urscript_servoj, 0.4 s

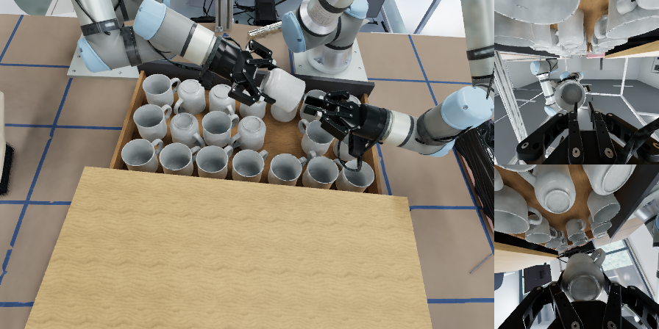R joints 111 -77 132 -198 -39 164, 362 130 248, 20 90 -39, -92 31 24, 74. L joints -63 -114 -106 -150 40 9, 409 202 244, -21 -97 11, 98 -21 4, 26. Camera 878 14 795, -49 7 -87, 2 100 7
servoj([1.9376, -1.3475, 2.3077, -3.4561, -0.6882, 2.8646]) # right
rq_move(39) # right
servoj([-1.0978, -1.9900, -1.8535, -2.6162, 0.6993, 0.1641]) # left
rq_move(179) # left

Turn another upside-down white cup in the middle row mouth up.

servoj([1.8968, -1.2011, 2.3202, -3.8431, -0.5764, 3.0876]) # right
rq_move(156) # right
servoj([-1.1051, -1.9980, -1.8443, -2.6369, 0.6928, 0.1806]) # left
rq_move(180) # left
